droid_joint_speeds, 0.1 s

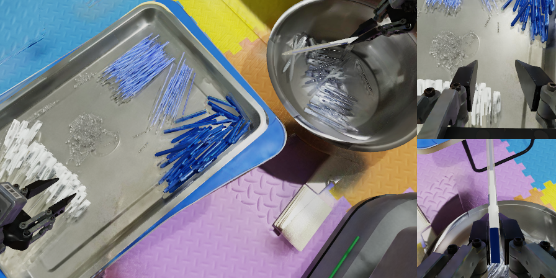R joints 29 -22 -82 114 44 -16 -48, 323 -370 82, 39 49 -78, 79 -61 1, 11. L joints -25 -34 64 -67 -44 4 77, 549 227 154, 0 -68 -73, -100 0 -1, 39. Camera 324 125 734, 15 -20 -97, -78 -63 1

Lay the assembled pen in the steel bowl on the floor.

[-0.12, -0.34, -0.35, -0.32, -0.10, 0.52, 0.07, 1.00, -0.18, -0.01, 0.30, 0.00, -0.12, -0.06, -0.06, 0.60]
